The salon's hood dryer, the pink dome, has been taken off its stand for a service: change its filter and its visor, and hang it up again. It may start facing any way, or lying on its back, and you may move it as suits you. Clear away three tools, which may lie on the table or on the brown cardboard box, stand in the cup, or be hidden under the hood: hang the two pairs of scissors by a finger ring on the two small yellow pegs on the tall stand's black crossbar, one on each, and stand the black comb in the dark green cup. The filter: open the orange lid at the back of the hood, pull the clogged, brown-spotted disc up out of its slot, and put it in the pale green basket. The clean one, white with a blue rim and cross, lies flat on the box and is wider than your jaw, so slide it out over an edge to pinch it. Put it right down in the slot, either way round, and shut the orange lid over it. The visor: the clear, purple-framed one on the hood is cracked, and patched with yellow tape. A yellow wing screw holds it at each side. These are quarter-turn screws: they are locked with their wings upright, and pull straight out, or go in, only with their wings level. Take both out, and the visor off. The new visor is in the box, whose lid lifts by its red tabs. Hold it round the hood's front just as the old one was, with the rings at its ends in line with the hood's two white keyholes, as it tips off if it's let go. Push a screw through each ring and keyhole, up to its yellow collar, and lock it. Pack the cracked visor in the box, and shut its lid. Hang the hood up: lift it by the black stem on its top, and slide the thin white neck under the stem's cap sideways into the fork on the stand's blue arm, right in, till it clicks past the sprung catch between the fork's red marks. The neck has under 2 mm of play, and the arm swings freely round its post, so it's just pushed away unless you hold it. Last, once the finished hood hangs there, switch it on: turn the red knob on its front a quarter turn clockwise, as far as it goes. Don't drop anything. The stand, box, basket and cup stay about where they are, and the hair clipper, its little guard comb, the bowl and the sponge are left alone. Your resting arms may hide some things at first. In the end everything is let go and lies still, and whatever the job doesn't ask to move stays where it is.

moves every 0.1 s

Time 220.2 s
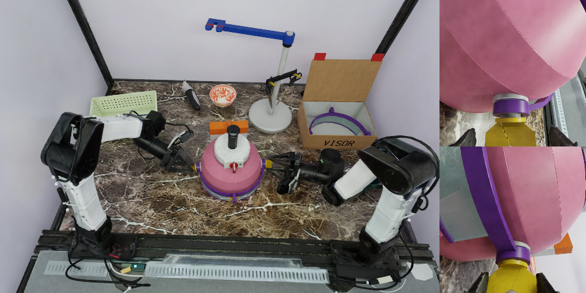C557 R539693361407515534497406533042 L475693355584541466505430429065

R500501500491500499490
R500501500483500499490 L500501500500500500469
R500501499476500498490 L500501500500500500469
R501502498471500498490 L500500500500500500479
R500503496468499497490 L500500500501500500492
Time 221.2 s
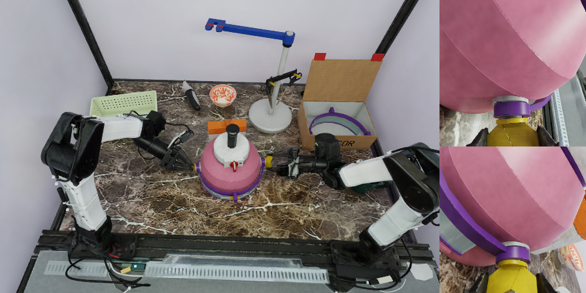C557 R539693363408531524495430571042 L475694355584541465505429429042

R501503490465499498490
R501503489464499497490
R502503489464499497490
R502503489464499497490
R503503488463499497490
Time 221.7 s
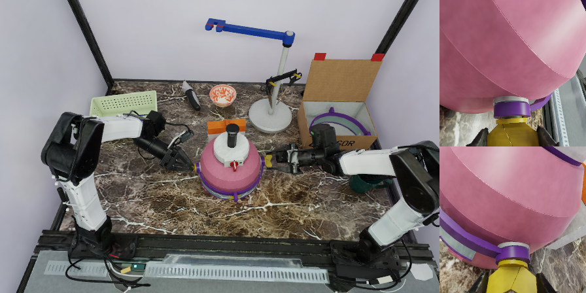C557 R539693363409540512494460592042 L475694355584541465505429430042

R502503487464499498490
R502503487464499499490
R502503486468499499490
R501503487471499499490
R501503487477499499490
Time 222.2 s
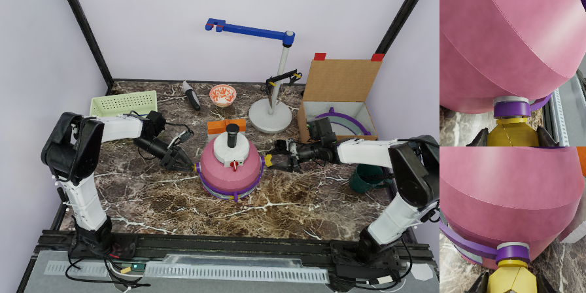C557 R539693363410543501494485599042 L475694355585541465505429429042

R502503487482499500490
R502503488486499500490
R502502488488499500490
R501502488489498500490
R502502488490498501490
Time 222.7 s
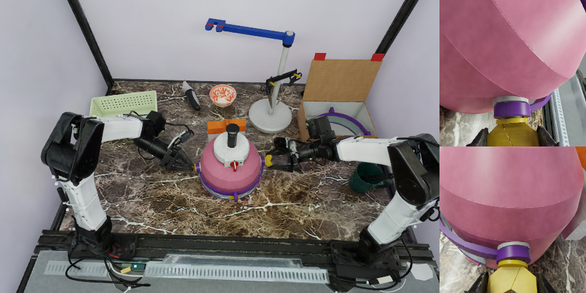C557 R539693363410543498495494600042 L476694355585540465505429429042

R502502489491498501490
R501502489493498501490
R501502491495498501490
R501502493497499500490
R501502495
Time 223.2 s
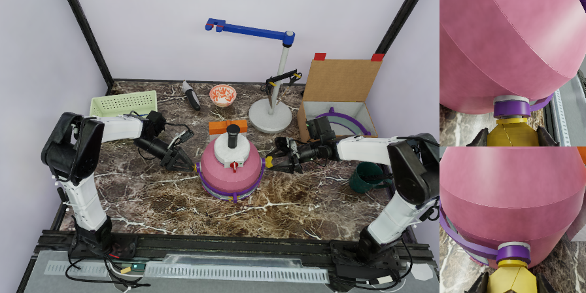C557 R539693361409542495494500600042 L476694355585540466505430429042

R500502497
R500502498
R500502498
R500502498
R500502498
R500502498
R501502498
R501502499
R501502499
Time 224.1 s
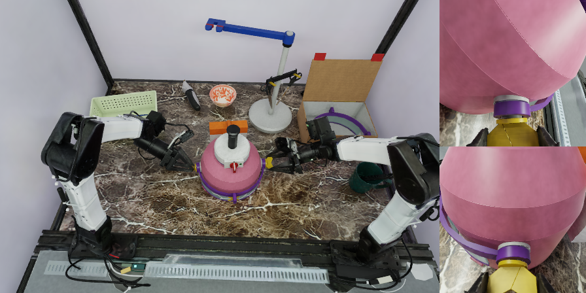C557 R539693361409541494494500600042 L476694355585540466505430429042

R503501500
R506500500502500500490
R508499501
R510499501503500500490
R512498502503500499490
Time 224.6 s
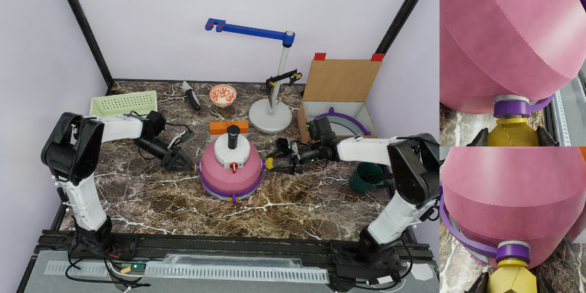C557 R540693360409541494493500600042 L476694355585541466505430429042

R512498501
R514498502
R500500500500500500490
R500500500
L498500502
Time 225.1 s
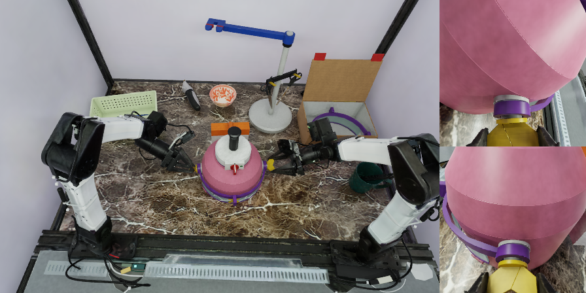C557 R541694359409540492491500600042 L476694354584541465504430428042

R502500503 L498500502
R502499503 L498500502
R502499503 L499500502
R501499504498501499490 L499500502
R500499505495502498490 L499500502
R499499507490502497490 L499500502
R498499508486503496490
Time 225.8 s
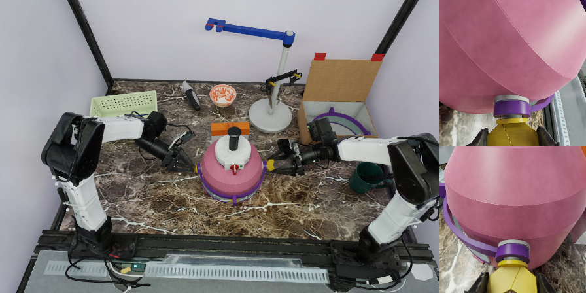C557 R541694358409540491492505600042 L476694354584541465504430429042

R498499509485503496490
R498499510487503496490
R498499510491503497490
R499500510495502498490
R499500510498502498490
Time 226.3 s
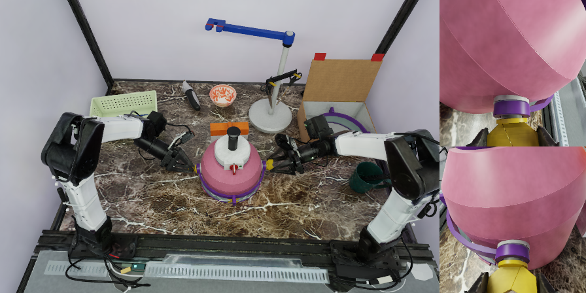C557 R540694359409540486493519598042 L476694354584541465505429429042

R499500510
R499500510
R499500510
R499500510
R500500509503502499490
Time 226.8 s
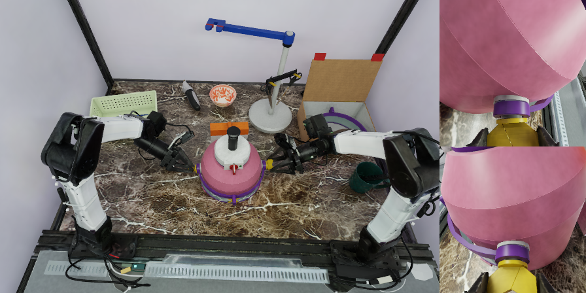C557 R540693359410540485493522597042 L476694354584541465505429429042

R500500508503502499490
R500500507504502499490
R500500506504501499490
R500500506504501499490
R500500506504501500490
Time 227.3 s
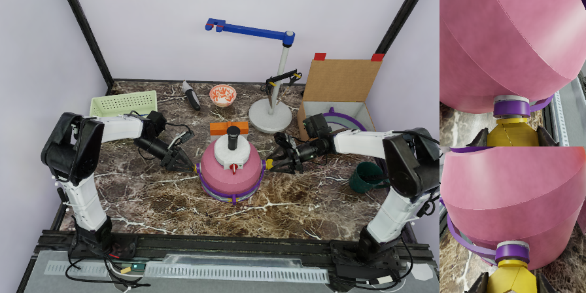C557 R540693359410540485494522597042 L476694355584541465505429429042

R500500505504500500490
R500500503503500500490
hold
hold
hold
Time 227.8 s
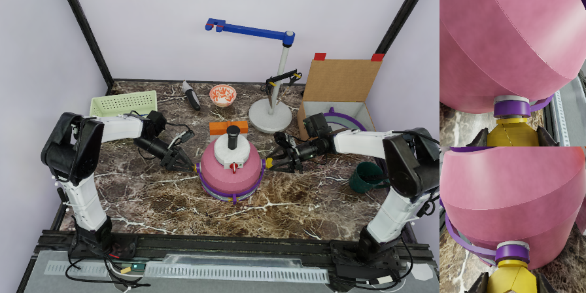C557 R540693360410541486494521598042 L476694355584541465505430429042

hold
hold
R503500501
R506500501502500500490
R508500501
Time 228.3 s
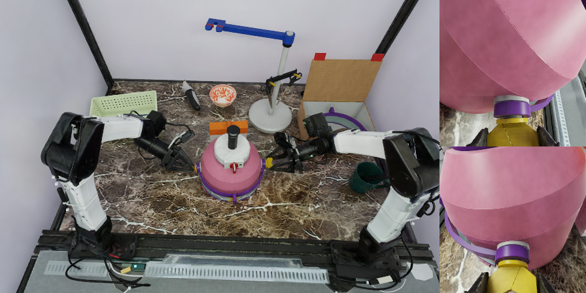C557 R540693360410541486494519598042 L476694355584541465505430429042

R510500501
R513500500
R513500499 L500500498
R514500498497500500490 L500500497
R514500497497500500490 L500500497
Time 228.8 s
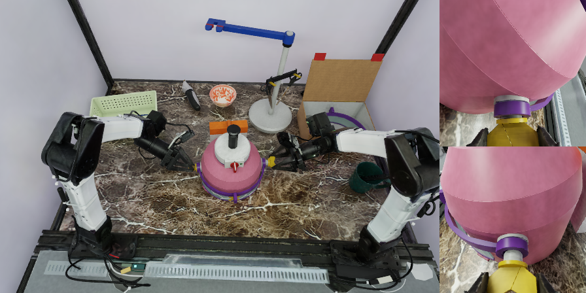C557 R543694362410542488494514599042 L476694355584541465505430428042

R513500497496500499490 L500500497
R512499494494500501490 L499500498
R510497492493499502490 L499500498
R509497491492499502490 L499500498
R505495490492499503490 L499500498
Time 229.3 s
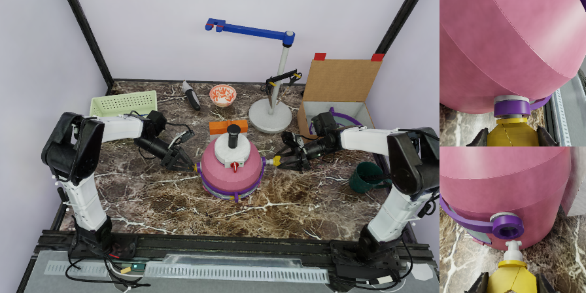C557 R547696363412546491497514599042 L476694355584541465505430428042

R500492489493498504490 L499500498
R499491489494498505490
R499490490494498505490
R498490490494498506490
R498490491495498506490
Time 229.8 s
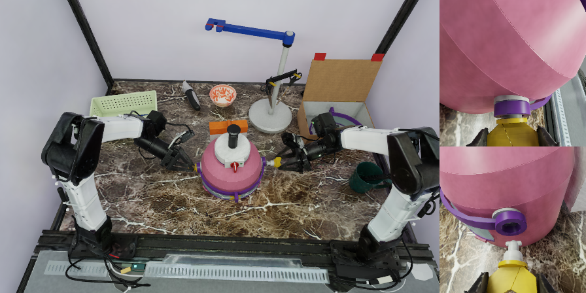C557 R548696363412547490497516599042 L476694355584541465505430428042

R497490493496498506490
R497490495497498506490
R498492496499499505490
R498494499500499503490
R499496500
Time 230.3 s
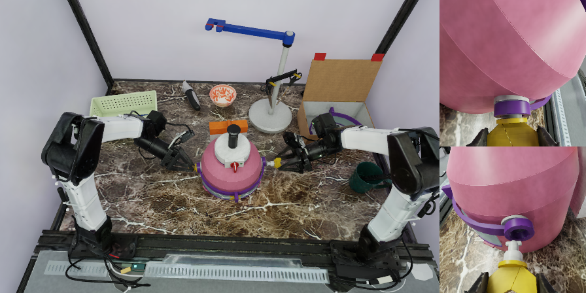C557 R547694361410542487495520598042 L476694355584541465505430429042

hold
hold
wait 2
R506500501
R513501502
R514510501501500494490
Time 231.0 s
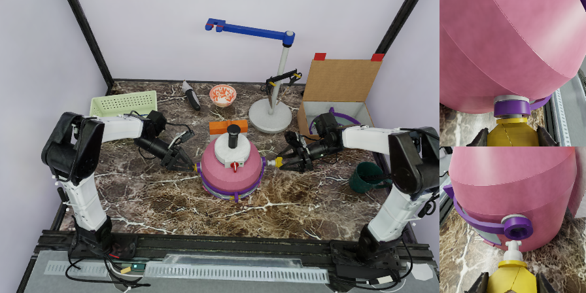C557 R549693362410542488495518598042 L476694355584541465505430429042

R513518500501500489490
R510531497501499483490
R512542498501500476490
R512546498500500475490
R511546498500500475490
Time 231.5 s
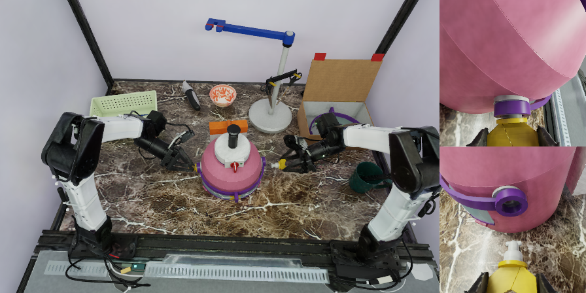C557 R552700362417555489498517599042 L476694355584541465505430429042

R510541498499500479490
R509536498500500483490
R507532499499500487490
R505532499499500490490
R503527498499500493490
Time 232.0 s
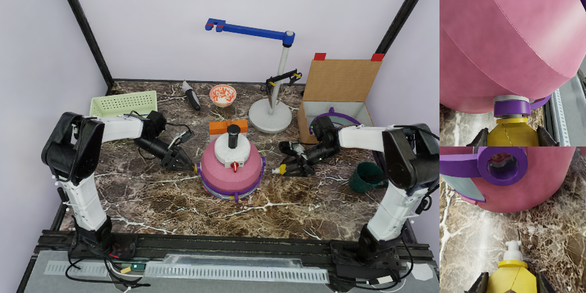C557 R554708362425565488500518598042 L476694355584541465505430429042

R503522498500500494490
R502517497500500495490
R503516496499500495490
R503516495499500494490
R503516494499500494490
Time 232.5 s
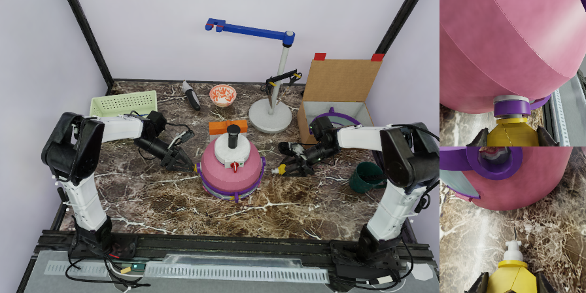C557 R554709363425566489500516599042 L476694355584541465505430429042

R503515494498500495521
R503512494498500496521
R502508497498501498518
R501503499
hold
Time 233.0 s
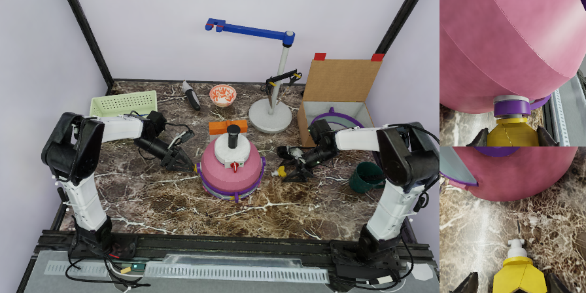C557 R555713361428568488500517598062 L476694355584541465505430429042

hold
R506489501
R513479502
R519468503
R522457506
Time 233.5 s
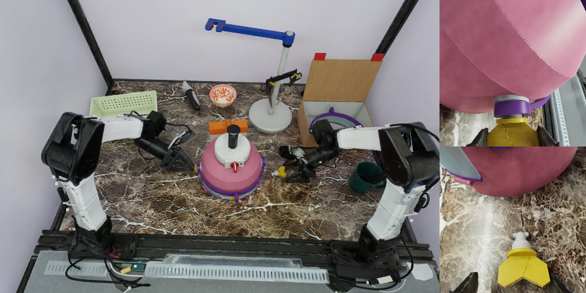C557 R558711360429569486502521598062 L476694355584541465505430429042

R516460508504499502500
R509469504504498502500
R504482499502498501500
R502487498
R501487501502498501500
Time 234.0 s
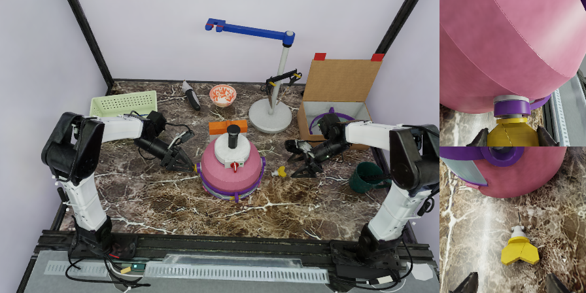C557 R561706361429569487502520598062 L476694355584541465505430429042

R501487502503498502500
R501487503503499502500
R500489504503500502500
R500492503
R500497502
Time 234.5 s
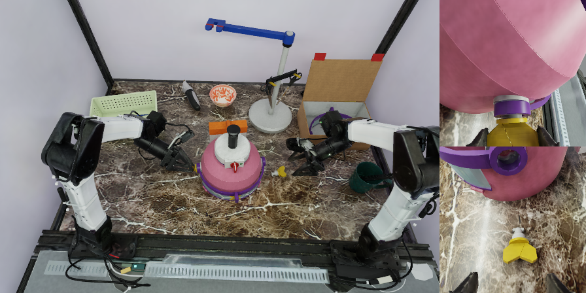C557 R561702362428569488500517598062 L476694355584541465505430429042

hold
hold
hold
hold
hold
R496497495501496498500 L500500503500502500490
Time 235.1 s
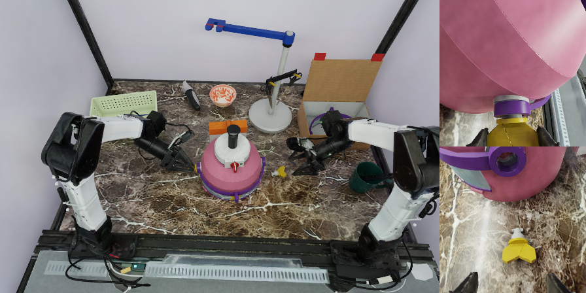C557 R561702362428568488500517599062 L476694355584541465505430429042

R493494491502493495500 L500500506500503500490
R489488485505487491495 L500500509500505500490
R487483480507483488495 L501500512499505499490
R487481475509479485494 L501500514499506498490
R490482473510478483500 L501500516500506497490
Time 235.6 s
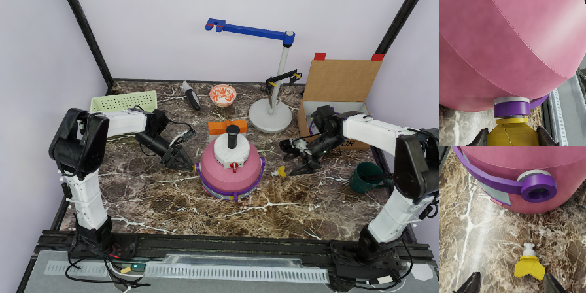C557 R555696357435573482485511598057 L476693356581542458502429430042

R493485472510478483495 L501500515501504497490
R495487472510478482500 L500500513502501497490
R496487474511477483494 L500501511503499497490
R496487476512477484500 L501500511502498497490
R497487477513476485495 L501500511502498497490
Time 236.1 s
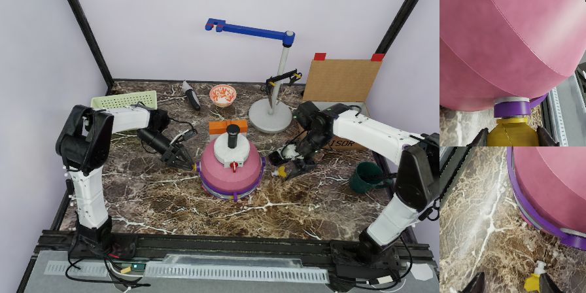C557 R549689349450583475461504592050 L475693356579542456499428430042

R498487478513476486500 L501500511502498497490
R497487479513476487495 L501500511502498497490
R497487481514476488500 L501500510502499497490
R497488482514475488500 L502500509502499497490
R497489483515475489500 L502501506
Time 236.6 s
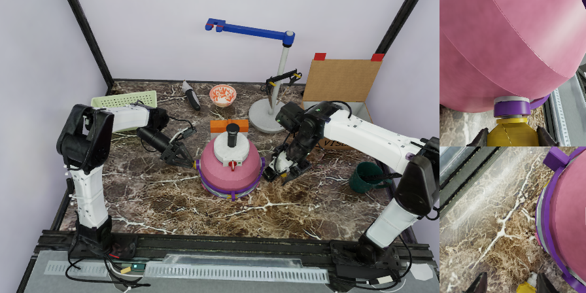C557 R542682340467591475433496574045 L475694359580541457499429430042

R496489485515475490495 L502500502
R495491486515475490495 L502500501
R493492488515475491494
R491494489515475491500
R490497491514475490495
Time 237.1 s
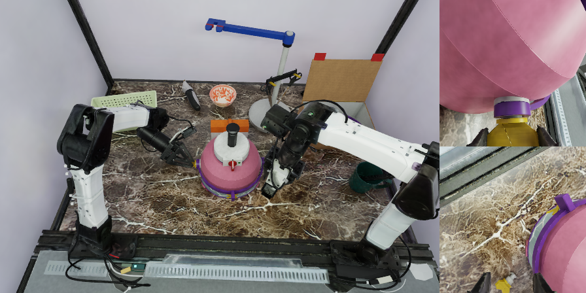C557 R536675333477596482414488549038 L475694359581541457498430429042

R489500492514475490500
R487501494515475490495
R486501494515475491500
R482500495516475491500
R479501497516475491500
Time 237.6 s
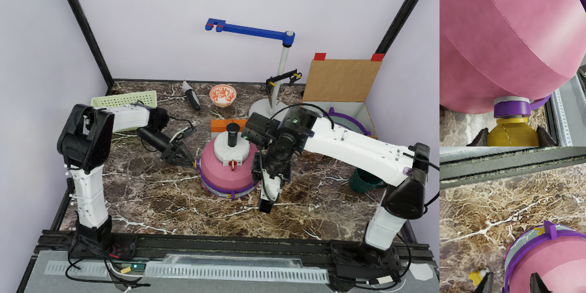C557 R528672329484598489403486522033 L476694359581541458498430429042

R472504499516476491500
R469507502516478491500
R475509504514483491500
R480513507510490490500
R486515509507495490500
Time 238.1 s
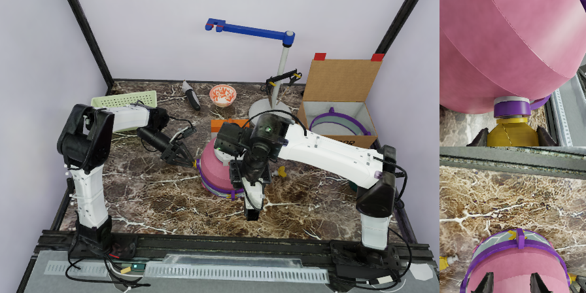C557 R514672328489599499401489495033 L476694359581541458498430429042

R487515510506498491500
R490517508505499491500
R493515505505499491500
R496511504504499492500
R499512504504501492500
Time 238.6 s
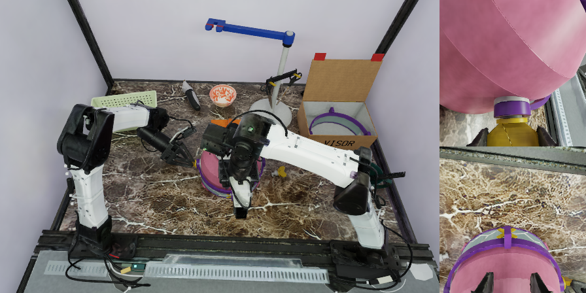C557 R508675330492600499400492494033 L476694359581541458498430429042

R501514504503502492500
R502516504502503491500
R500517505501505491500
R500517505501506491500
R503515504501505492500
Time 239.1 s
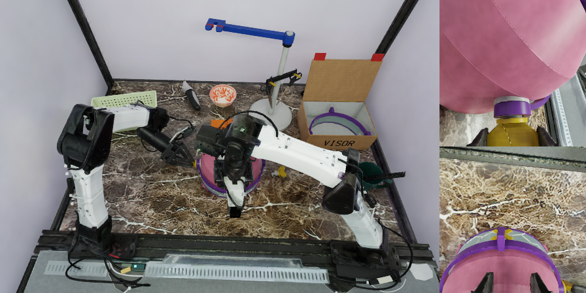C557 R506677331494600498400494496033 L476694359581541458498430429042

R509512502501504491500
R510509501501503492500
R510508500501502492500
R510508500502502492500
R510508500501502492500
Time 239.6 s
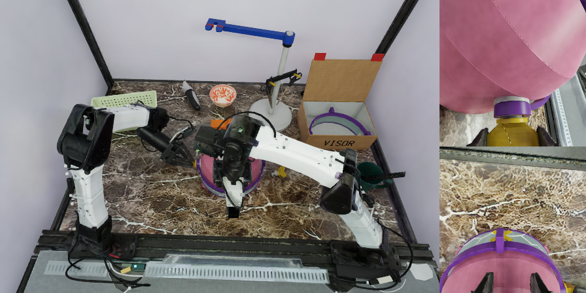C557 R505678331495600498400495497033 L476694359581541458498430429042

R510508501501502492500
R511506500501501493500
R511503499501501494500
R511500498500500495500
R510499497499500495500
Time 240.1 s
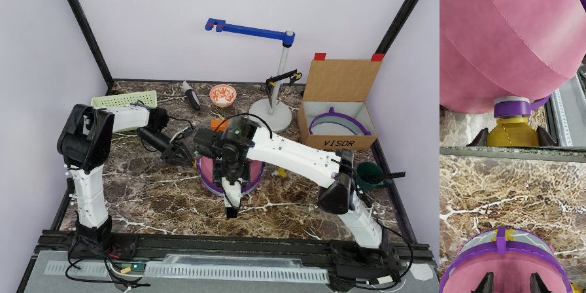C557 R506680332498600501400498500033 L476694359581541458498430429042

R510499495499499495500
R510499495499499496500
R510499495498499496500
R509500495498499496500
R510500496498500496500
R510500496498500496500
R510500496498500496500
R510500496498500496500
R510500496498500496500
R510500496498500496500
R510500496498500496500
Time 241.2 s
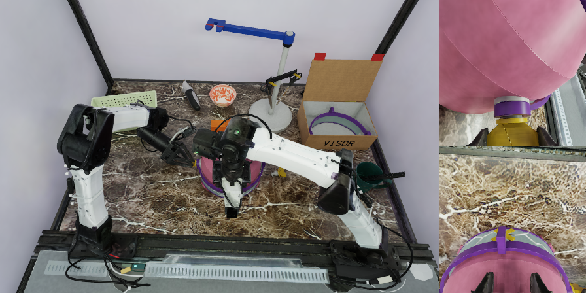C557 R506680332498600501400498500033 L476694359581541458498430429042

R509500496498500496500
R509499496498500496500
R509499496498500496500
R509499496498500496500
R510505496498499496500
R511511495498499496500
R511513496499499496500
